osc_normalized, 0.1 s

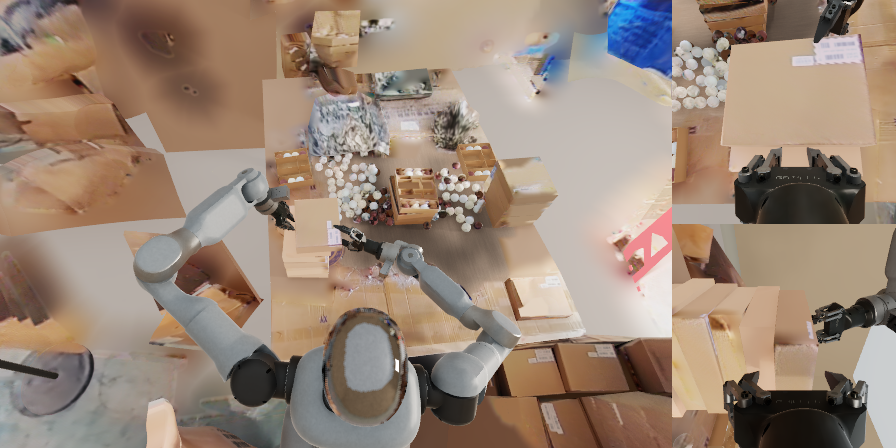R 544 84 251, 35 94 -1, 0 1 100, 88. L 558 236 265, 14 -33 -94, -98 -14 -10, 35. Camera -108 40 1422, 51 3 -86, 7 -100 0

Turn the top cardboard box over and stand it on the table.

[-0.001, 0.002, -0.002, 0.000, 0.000, 0.000, -0.64, 0.000, 0.000, 0.003, 0.000, 0.000, 0.000, 0.32]
